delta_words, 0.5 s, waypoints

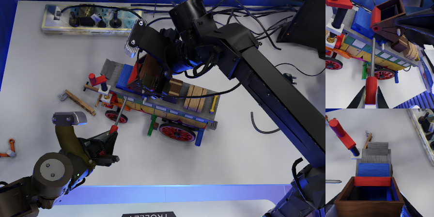R -3 615 346, -62 77 18, 29 1 96, 70. L -73 658 206, 55 41 73, 76 -61 -23, 14. Camera 856, 5 92 38, 100 -6 0

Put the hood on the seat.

R up 1 near 1 tipaway 0 close 41 L right 4 up 4 away 11 tipaway 0 close 14
